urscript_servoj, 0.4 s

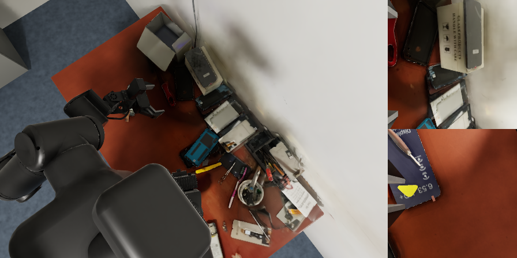R joints 2 -23 67 -114 79 6 91, 105 19 53, -9 6 -99, 45 89 1, 28. L joints 55 8 24 -133 9 25 -29, 241 324 139, 76 -24 -61, -25 -97 6, 107. Camera 187 28 1048, 10 13 -99, 81 -59 0
servoj([0.0317, -0.3948, 1.1683, -1.9975, 1.3749, 0.1128, 1.5926]) # right
rq_move(187) # right
servoj([0.9612, 0.1395, 0.4170, -2.3259, 0.1612, 0.4367, -0.5085]) # left
rq_move(0) # left

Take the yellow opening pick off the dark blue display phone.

servoj([0.0191, -0.3818, 1.1833, -1.9812, 1.3720, 0.1042, 1.5974]) # right
rq_move(188) # right
